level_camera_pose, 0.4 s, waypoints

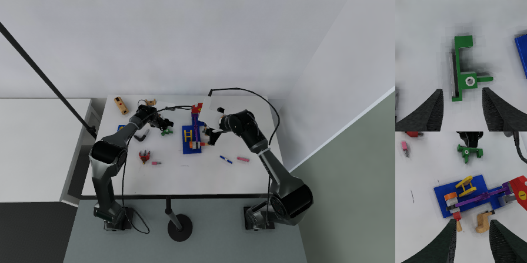R 48 695 414, -44 82 37, 28 -26 92, 34. L -169 898 548, 11 95 28, 97 -5 -23, 40. Camera 980, 1 87 50, 100 -1 0
R512674354456582537528474592034 L458725387511595528597495477040

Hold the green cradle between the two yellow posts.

R513677356460584537528472592035 L457726391507594534598500481041
